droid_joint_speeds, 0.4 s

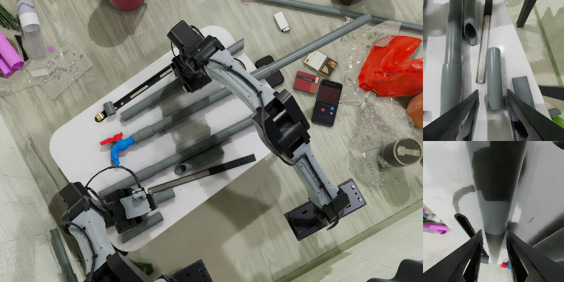R joints 15 140 118 -56 -16 100, 490 -53 17, 11 31 -94, -99 -8 -14, 41. L joints 15 100 51 -55 34 113, 240 193 29, -4 -60 -80, -100 8 -1, 47. Camera 151 42 1285, 12 -7 -99, -46 -89 0

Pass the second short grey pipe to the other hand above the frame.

[0.00, -0.01, -0.03, 0.01, 0.00, 0.00, 0.58, 0.00, 0.04, -0.04, 0.10, 0.00, -0.01, 0.54]
